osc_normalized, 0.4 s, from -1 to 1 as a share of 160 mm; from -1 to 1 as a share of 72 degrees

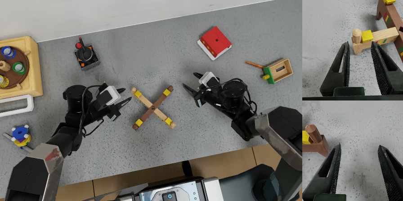R 402 -154 101, 75 50 -43, 57 -82 2, 48. L 394 76 120, 37 -79 -49, -92 -39 -5, 28. Camera 199 27 902, 20 -4 -98, -20 -98 0

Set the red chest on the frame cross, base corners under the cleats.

[0.349, -0.432, -0.100, -0.056, 0.078, -0.048, -0.57, 0.069, -0.001, 0.033, 0.053, 0.025, -0.224, 0.34]
